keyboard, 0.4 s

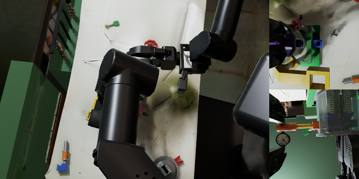R -20 918 399, -100 2 2, -2 -100 6, 52. L -60 909 253, 2 100 6, -97 0 26, 6. Camera 1105, 0 96 30, 100 0 0

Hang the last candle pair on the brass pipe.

R> x14 L> r2 z14
